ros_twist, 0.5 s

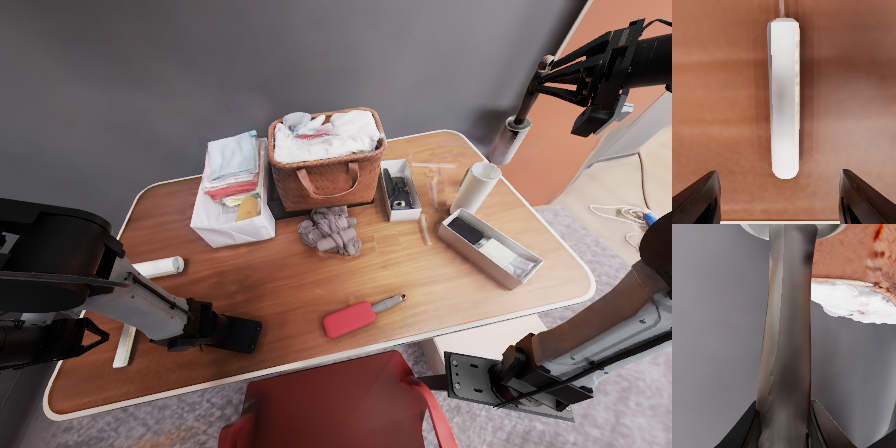R 407 -284 392, 48 80 -37, -88 41 -26, 23. L -68 532 109, 18 8 -98, 34 -94 -2, 59. Camera -47 -29 579, 56 16 -81, 17 -98 -8

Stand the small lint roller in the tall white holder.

right_twist: {linear: {x: 0.014, y: -0.009, z: -0.037}, angular: {x: 0.06, y: 0.08, z: -0.01}}
right_gripper: {position: 0.000}
left_twist: {linear: {x: 0.000, y: 0.000, z: 0.000}, angular: {x: 0.00, y: 0.00, z: 0.00}}
left_gripper: {position: 0.059}
